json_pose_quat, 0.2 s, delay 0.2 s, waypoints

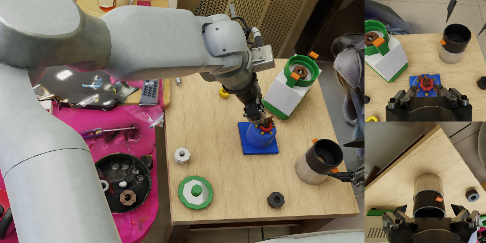R 355 -290 99, 38 44 -82, -77 64 -1, 92. L 464 -134 99, -1 -55 -84, -100 3 0, 34. Camera 3 205 869, 50 -16 -85, -9 -99 14
{"right": {"position": [0.355, -0.290, 0.099], "rotation": [0.276, -0.405, 0.863, 0.125], "gripper": 0.092}, "left": {"position": [0.464, -0.134, 0.099], "rotation": [0.203, 0.667, -0.688, 0.199], "gripper": 0.034}}

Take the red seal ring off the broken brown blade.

{"right": {"position": [0.352, -0.292, 0.100], "rotation": [0.270, -0.404, 0.865, 0.128]}, "left": {"position": [0.462, -0.135, 0.092], "rotation": [0.202, 0.668, -0.689, 0.196]}}
